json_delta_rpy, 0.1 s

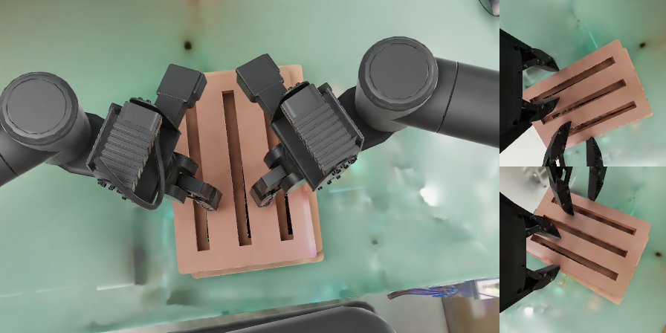R 322 -76 78, -1 12 -99, 41 -90 -12, 69. L 325 73 78, -3 -12 -99, -46 -88 12, 68. Camera 148 -20 873, 25 0 -97, -13 -99 -3

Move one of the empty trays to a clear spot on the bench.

{"right": {"position": {"x": -1.4, "y": 13.9, "z": 1.9}, "rotation": {"roll": 0.0, "pitch": -0.2, "yaw": -0.1}, "grip": 0.60}, "left": {"position": {"x": -1.9, "y": 14.4, "z": 1.4}, "rotation": {"roll": -0.3, "pitch": 0.0, "yaw": 0.3}, "grip": 0.60}}
